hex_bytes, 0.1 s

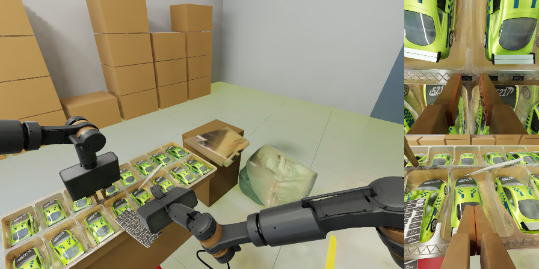R -155 481 433, -57 48 67, 76 -1 65, 0. L -331 486 446, -11 99 11, 71 0 70, 15. Base. Camera 519, 0 49 87, 100 0 0

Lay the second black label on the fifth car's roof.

800800800800800800FFF7FD80080F800802808CBA800800800
